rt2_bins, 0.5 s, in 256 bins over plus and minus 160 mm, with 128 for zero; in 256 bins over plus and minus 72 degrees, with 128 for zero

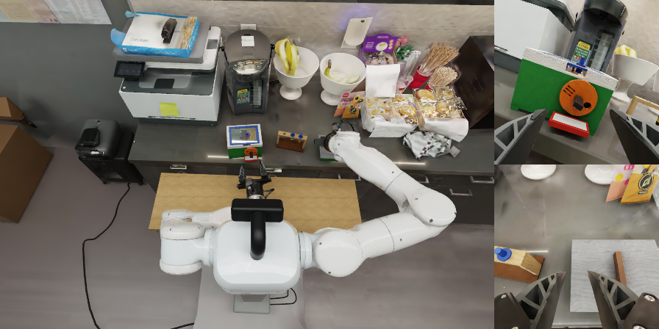R 518 -305 111, 62 0 -79, -2 -100 -1, 24. L 420 18 58, 99 10 0, 10 -93 35, 69. Camera -162 16 1101, 49 2 -87, 3 -100 -1

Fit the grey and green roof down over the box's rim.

0 130 98 116 127 130 128 183 128 128 128 128 128 128 51
